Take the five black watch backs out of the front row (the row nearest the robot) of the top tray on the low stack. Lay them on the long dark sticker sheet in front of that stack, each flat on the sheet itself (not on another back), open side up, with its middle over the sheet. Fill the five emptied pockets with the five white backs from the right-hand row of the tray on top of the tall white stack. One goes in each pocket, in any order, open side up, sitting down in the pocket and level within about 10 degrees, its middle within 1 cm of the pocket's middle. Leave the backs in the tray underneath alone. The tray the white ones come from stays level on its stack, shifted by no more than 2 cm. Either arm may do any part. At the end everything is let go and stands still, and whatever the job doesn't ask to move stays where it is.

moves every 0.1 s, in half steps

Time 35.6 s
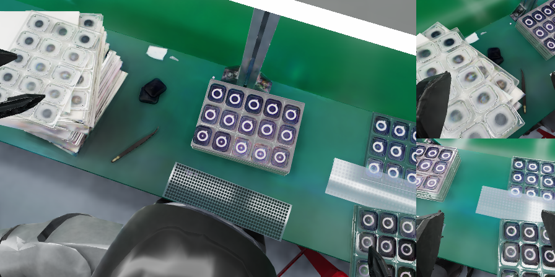C577 R572627236499557582600505497080e547622176 L432612300564560547562495422080e413599236

R496504507494484500500 L499502499510496490500
R492508511487470499500 L497506497519494480500
R490512516483458498494 L498508496526492473493
R490514516483456498494 L504510496526494473493
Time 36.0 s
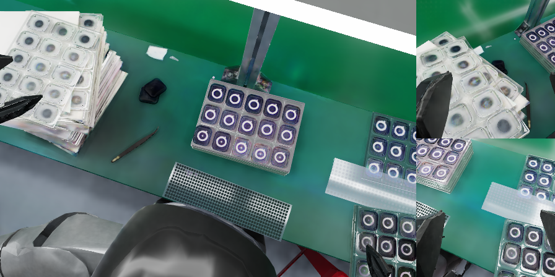C577 R571628239486563576599505514077e551618176 L430613300568546558567496426076e414606233

R488516519489468497481e527462498 L503510494518494481480
R485518522491480497484e518472498 L504508496513498490483e508516477
R479516525496484499490 L504508496508500494490e504504482
R481514529499486499500 L503506494508500494500
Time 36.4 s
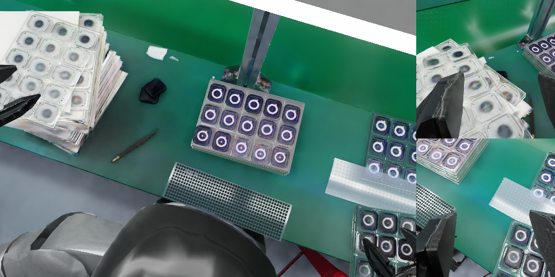C577 R569632242477568570596505527059e554614176 L430615299569536564569496428059e416611229

R482514527497486497500 L501506496508498494500
R481516526496486499500 L501506496508498494500
R481516526496486499500 L501506496508498494500
R485512519497490497500 L503506497506498494500
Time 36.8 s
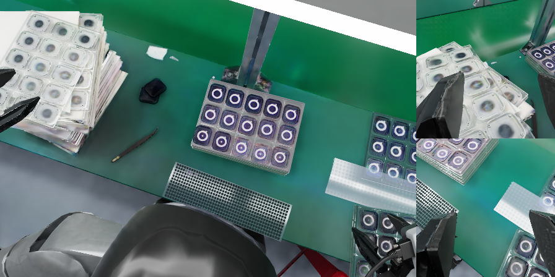C577 R566635246472569567594505534059e557614179 L429616298568529567571497430059e417614227

R486510520497490497484 L503506497501498499484
R485512522497488497484 L503506494499496501484
R484514526497486497491 L501506493500494503490
R485516524496488496500 L500508494499492504500
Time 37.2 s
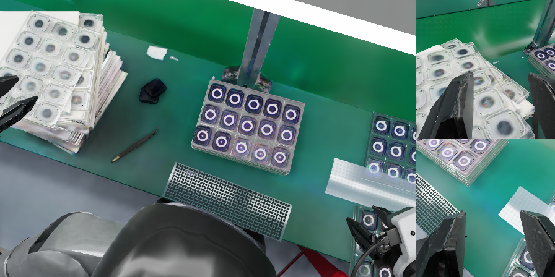C577 R563637250468571563592505540044e559614182 L428617298565529570574496433043e418615225

R485516524496488496500 L500504494499494504500
R485516524496488496500 L500504494499494504500
R485518524496488496500 L497506494499492504500
R491512519496490496500 L498504496500494503500
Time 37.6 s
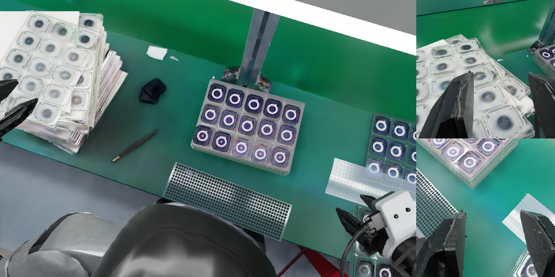C577 R560640254465573559588505547044e562614186 L427619297562530573577497436043e419616223

R492512520497490497484 L498504496496494504484
R492512523498490496484 L500504494493496507484
R489514526497488494490 L498506493492496509490
R488516524497488494500 L498504493493496507500
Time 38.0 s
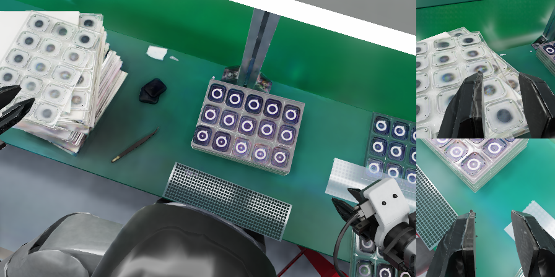C577 R557643258462574555585505552028e564614190 L427620296558534574579497439028e419615221

R488516524497488494500 L496504493493494507500
R488516527497488494500 L496506493492494509500
R488516527497488494500 L496506493492496509500
R492512520497492494500 L500504494494496506500
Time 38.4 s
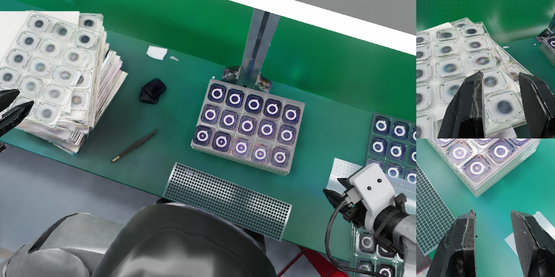C577 R555645262459576551582505557028e566614195 L426621295555539574581497442028e419613220

R492512520497492494484 L497504494494496506484
R491510524498490493484 L497504494493496507484
R491512527498488493491 L496506493490496507491
R488516527498488496500 L497504494492496509500
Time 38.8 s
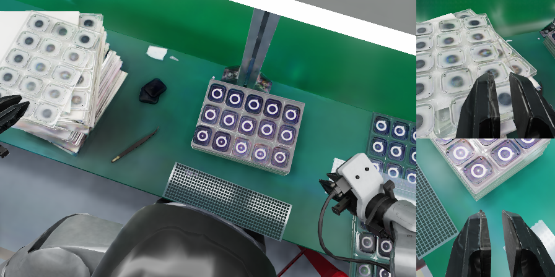C577 R552648265458578546578505563013e568614200 L424622294551544574583496445013e419612219

R486514529498488496500 L497504494492498509500
R486514529498488496500 L497504494492498509500
R488512527498488493500 L497504494490496507500
R491510521500490494500 L498504496493496507500
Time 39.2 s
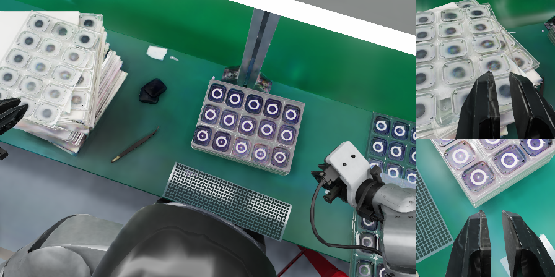C577 R550652270457580542574505568013e568615206 L423623293547550573585497447013e419610218

R489508523500490494500 L498504496493498507500
R488508527501488496500 L500504494493498507500
R487508531500488494500 L498506496490496507500
R489510529500488494500 L498506496490496507500
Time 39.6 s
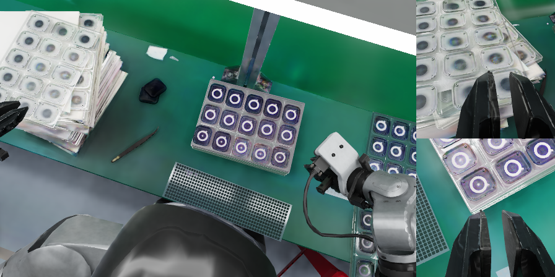C577 R548654273456581538570505571013e568616211 L423624292544554572586497449013e418609218

R489508526500488494500 L500504497492498506500
R491508524501490496500 L498504496493498504500
R491504524503490494500 L500504497494498506500
R492502526503492494500 L500504497494498506500
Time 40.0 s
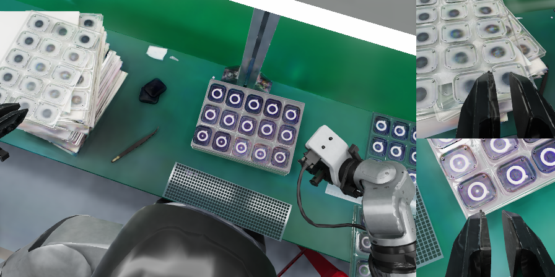C577 R545657276455583533565505576013e567617216 L422626292541558570587497451013e418608218

R493500524503492494500 L500502497494498506500
R495498520503492497500 L500502497496500504500
R496496518503486494500 L501502499490496507500
R495494520503480491500 L503502500486494509500
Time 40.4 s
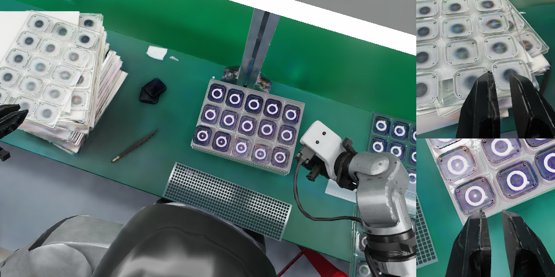C577 R544659278455584530562505578013e567617219 L422626292539561569588498453013e418607218

R495496520501476490500 L503502500482492510500
R496498516500478492500 L501502499483492509500
R496498516501480493500 L499504499485492507500
R495496514503480491500 L499504499486492509500
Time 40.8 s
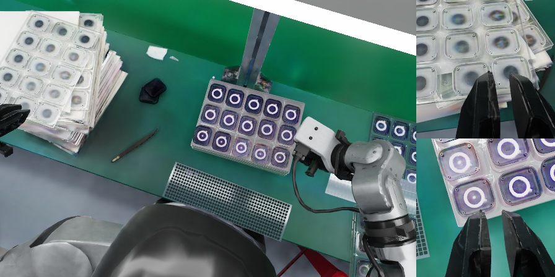C577 R543660279455587522551504586013e567616223 L422627292532570564591498458013e416603221

R495494514503480491500 L500504500487494507500
R496494516503480491500 L501502499486494509500
R496494516504482493500 L501502499486492506500
R497492514504486496500 L500502497489494506500
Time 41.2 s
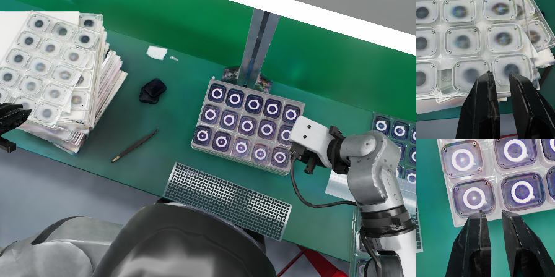C577 R543661280456588517542504591013e566615226 L422628292526576559592498461013e415600224

R497492514504486496500 L499502499489494506500
R496492516504484493500 L497502500489494506500
R496494516505480491500 L500502500486494506500e496470516
R496494516504480490500 L497504497486490506500e497468514
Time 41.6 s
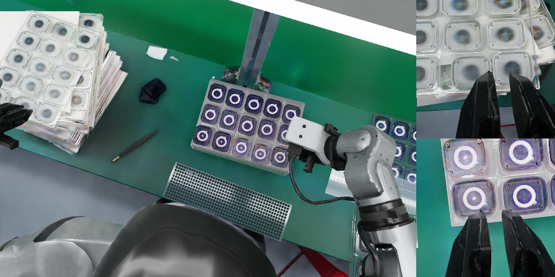C577 R542662280457589513536503593013e565615228 L422628292522580555593499464013e414598227

R496496516504480493500 L500502500486492506500
R497492514504486496500 L500498503492494503500
R499490513506492497500e503484511 L497498500
R499486513506496497500e503484508 L496500499e501488496
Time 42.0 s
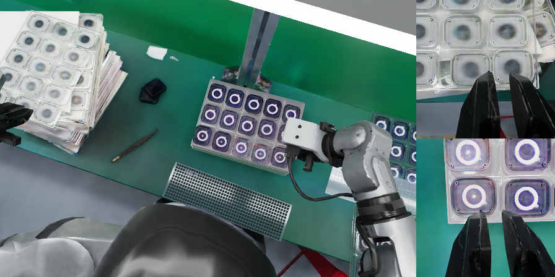C577 R542663280460591509528503596013e565614230 L422629292518584550594499467013e414595230

R496486513 Le503490494
R493486510
R495484511 L499496501
R495486511
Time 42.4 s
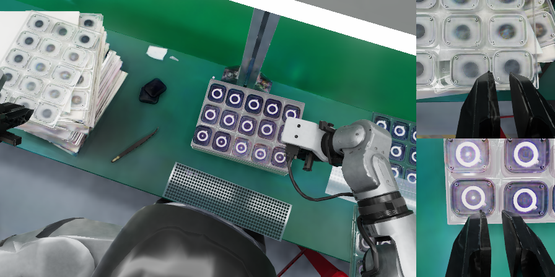C577 R542663281460591509527502596013e565613230 L422629292518584550594499467013e414594229

R499490510
R500494506
hold
hold
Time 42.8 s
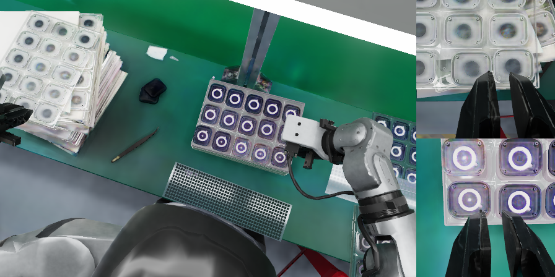C577 R542662282460591510527501596013e565613231 L422629292518585550595499467013e414594229

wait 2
R493508502 L502508507
R483516503 L503516511
R477524503 L506524514501500499500
R486524497 L507520510
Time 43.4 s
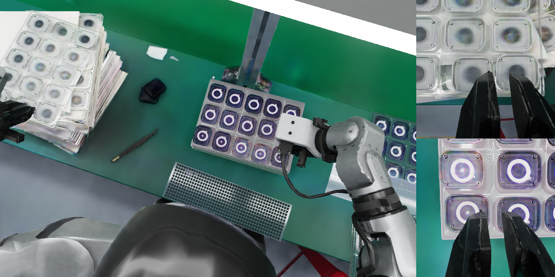C577 R538663283458590511527501596013e564614232 L422630293518584552595500468013e414595230

R493528496497502497500 L506520506e501490499
R498530496 L503522503e501488496
R498530496 L506520503
R504526496 L504516504
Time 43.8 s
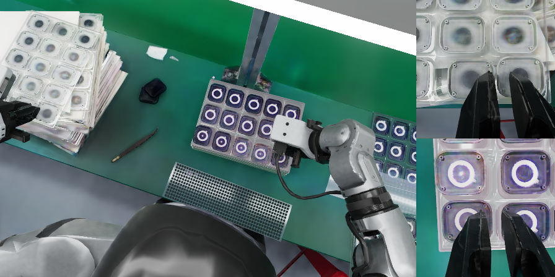C577 R537667283459590511528501596013e563616232 L422633294518584552595500468013e414594230

R504520496 L503514500
R503516494 L503512500
R503514494 L503508500
R503512494 L501504499
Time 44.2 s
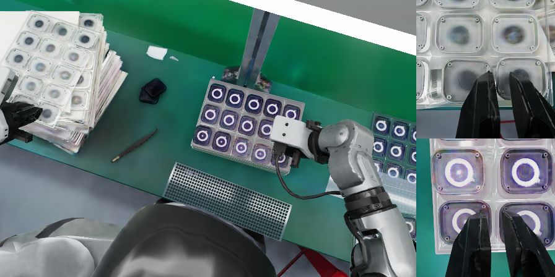C577 R537667283458590511528501596013e562616232 L423635294519584552595499468013e414594229

R503510494
R504508493
R504508493497502497488 L501502499499500501488
R503508494497502497488 L501502499499500501488
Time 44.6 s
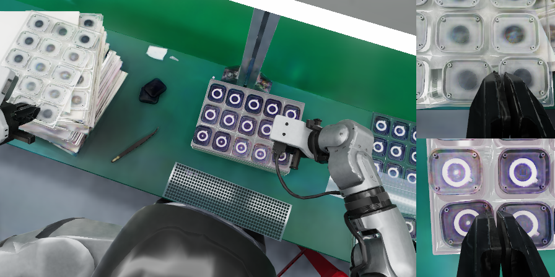C577 R537668284459590512528500596002e562616232 L423635294518584552595499468003e414595229

R503508491
R501508493
R501508493
R501508493
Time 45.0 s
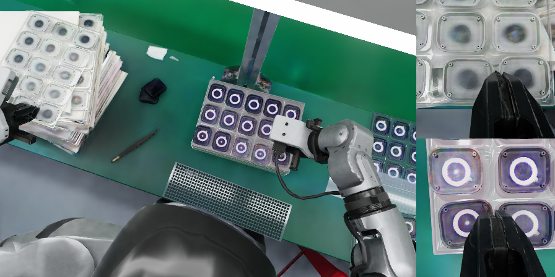C577 R537668284459591512528500596001e562617232 L423635294517584552595500468001e414595229

R501500493 L501494501
R501494493 L501488501
R500486494 L500480500
R500478497 L499474501
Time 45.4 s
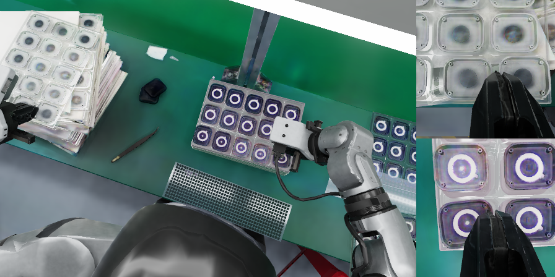C577 R538668282460591511529501596001e563616232 L423634294517585551595500468001e414594230

R500470503 L499472501
R497464509 L500472503e503474500
R495468509506498503500 L507474507514508494500e504490482
R494474506506498503500 L519476515528518488500
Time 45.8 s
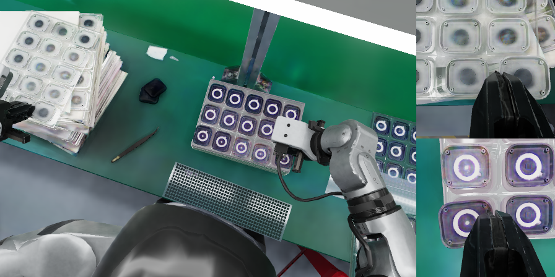C577 R538665282461592510529502596001e564615232 L424630294520582553594499466001e414591229

R494480503504498504500 L527482521529520489500
R496484502 L527494515517514497500
R496486499 L531498513510510498500
R496486499 L531498513508508497500
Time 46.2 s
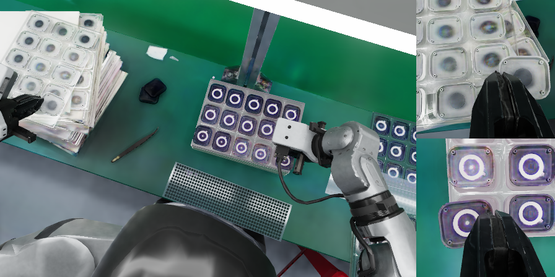C577 R538664280461592509528502596001e564615231 L428628297528575560591499458001e414595227

R496486499 L534498513508508494500
R494486500506498503500 L534498513508508494500
R494488500 L534498513508508494500
R494488500 L531498513508508497500
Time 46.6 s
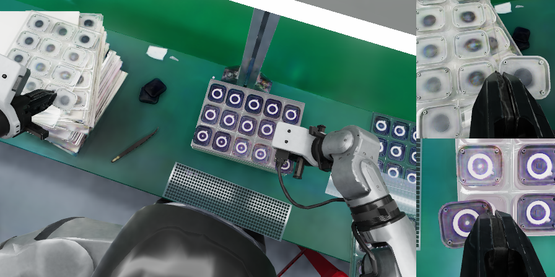C577 R538664278461592509527502596001e565615229 L434628299533572562589499454001e414597228

R496488502 L533500512508508497500
R497488500 L534502511507508496500
R497488500 L537504511508508494500
R497488500 L537504511508508494500
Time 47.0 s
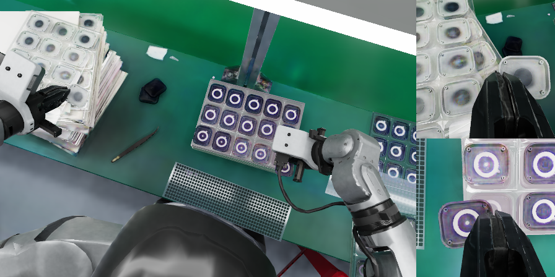C577 R538664277461592509527502596001e566615228 L439628301536569563587499451001e414598230

R496488502 L536504509508508494500
R494490500 L536504509507508496500
R496490499 L537504511507510496500
R497490500 L536504509507510496500
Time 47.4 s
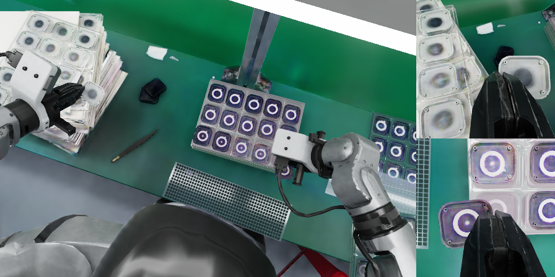C577 R538664276461592509527502596001e566615227 L445629302541565564585500447001e413600231

R497488500 L534506508507508493500
R496488502 L534506508507508496500
R496490499 L536508506507510496500
R497490500 L536508506507510496500
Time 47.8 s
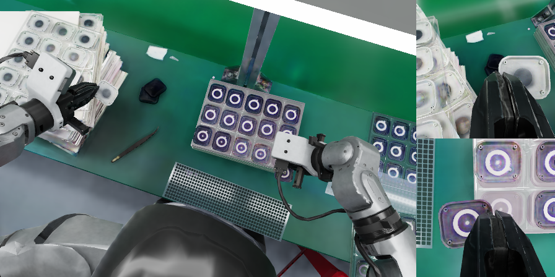C577 R538664274461591509527502596001e566615226 L451630303546561564582498442001e413602233

R497490500503498503500 L534508508507510496500
R496490502 L534508508507510496500
R496492499 L536508506507510496500
R496492499 L536508506507510496500
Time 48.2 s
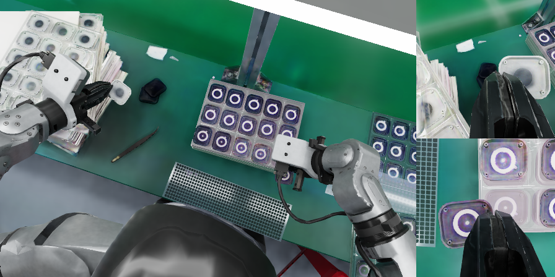C577 R538664273461592508527503596001e567615224 L457632304552557563578498438001e413604235

R496490499 L534508505507510496500
R496490499 L534510505506510497500
R497490500 L535510503506510497500
R497490500 L537510502506512497500
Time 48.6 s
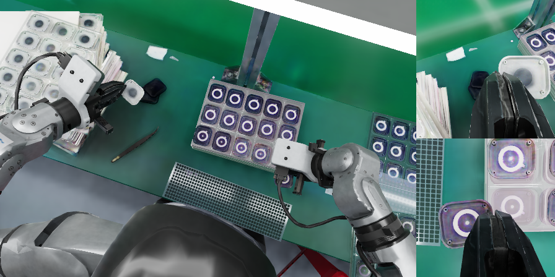C577 R538665271460591508526503596001e567615223 L463634305557555562575498433001e414606238

R497492500 L537510502506512497500
R496492499 L537510502506512497500
R496492499 L537510502506512497500
R497490500 L534510502504512496500
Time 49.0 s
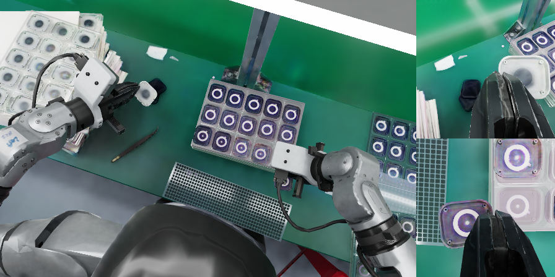C577 R537665270460591508526503596001e567615222 L468635305562552559570498429001e414607241

R497492500 L535510501504512496500
R497492500 L534512502503512497500
R497492497503498503500 L535514501503512500500
R499492499 L534514499503512500500
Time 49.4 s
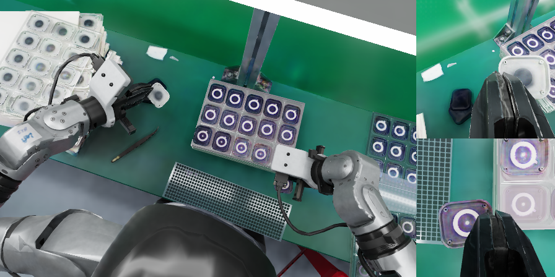C577 R537665269460591508526503596001e568615221 L473637306566551556566498424001e415608244

R496492499 L534514499501512499500
R496492499 L534512499501512499500
R496492499 L534512499501512499500
R497492500 L532512498501512499500
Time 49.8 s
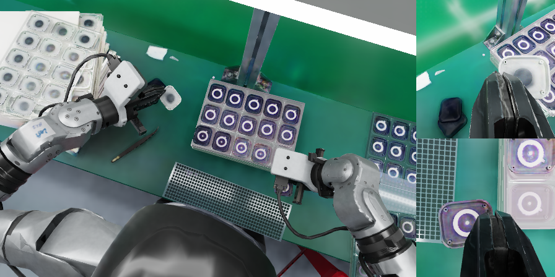C577 R537666267460591508526503597001e568615220 L480640305570550551560498420001e416609249

R497492500 L532512498503512500500
R497492500 L534514496501512501500
R496492499 L535514495501512501500
R496492499 L534514494499512501500
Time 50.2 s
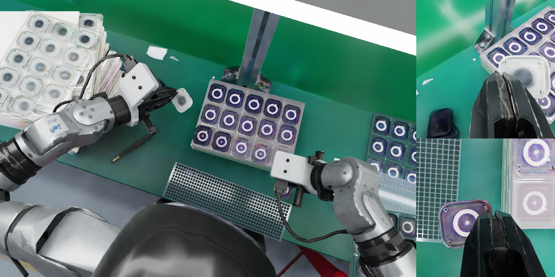C577 R537666266460591508525503597001e568615219 L485642305573550547555498416001e417609253

R497492497 L532514495499512501500e511496529
R497492497 L532516495500512503500
R497494497506498503500 L534516494499514501500
R497494500 L532516492500512500500
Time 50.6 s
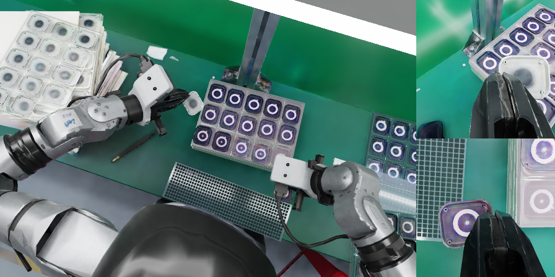C577 R537666264460591508526503597001e568614217 L490644305575551542549498413001e419610258

R497494500 L531516491500512503500
R497492500 L532518489499512504500
R497494497 L534516491499512504500
R496492499 L531518491497512506500
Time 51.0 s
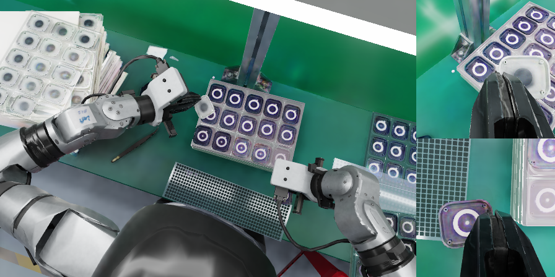C577 R537667263460591508525502597001e569614215 L496647304577552536543499410001e422613262

R496494499 L529518489497512506500
R497494500 L531516488499514504500
R496494499 L532516489499514504500
R496494499 L531514491500512506500
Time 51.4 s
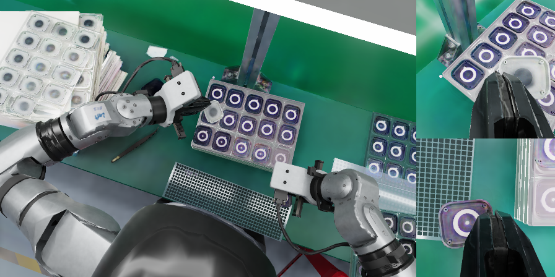C577 R537667262460591509525502597001e569614214 L501650302578555530537498407001e426617266

R497494497 L531512491500512506500
R499494499 L531514488500512506500
R499494499 L534512488502512504500
R496494499 L534512488502514504500
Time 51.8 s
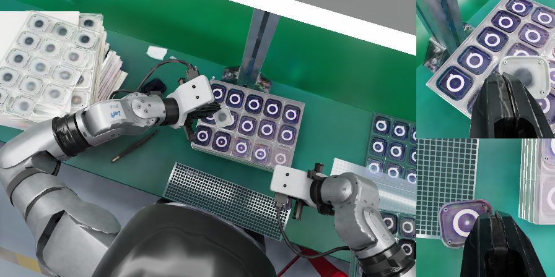C577 R537667260460591509525502597001e569614213 L506653300578558525531498405001e430619269

R497496497 L534510488502514504500
R494496497503498503500 L532510489500512506500
R497496497 L534510488500512506500
R496494499 L532510487502512504500
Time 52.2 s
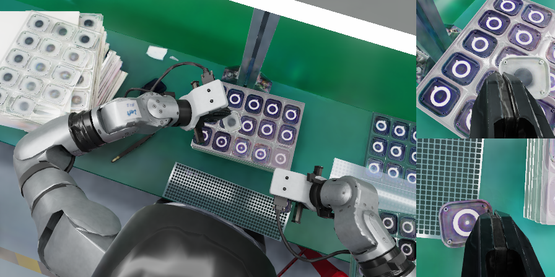C577 R537668259460591508525502597000e569614212 L511655298577561519525498403001e435622272

R497496497 L532508487502512504500
R496496499 L532506487502514504500
R497496497 L535504486502514504500
R497496497 L534506485503512506500
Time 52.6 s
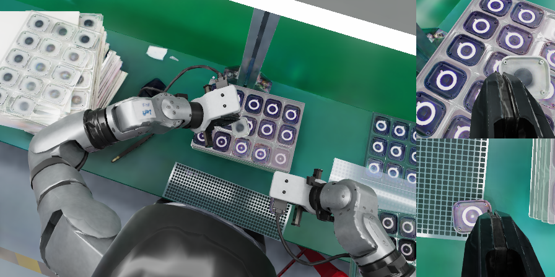C577 R537668258460591508525502597000e569614211 L516658296576563513519498402002e439623274

R497496497 L534504485503512506500
R497496497 L534504485504512504500
R499496499503498500500 L534504488503512503500
R499496499 L535504486503512503500
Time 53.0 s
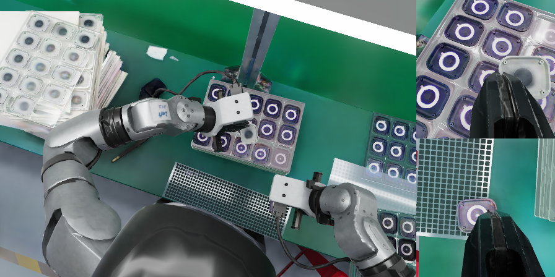C577 R537669256459591508524502597000e569614210 L521660293575566509514498401002e445625276

R499498499 L535502486504514504500
R498500496 L534500482503514506500
R497500497 L532498484503514506500
R497500497 L531498482503512503500
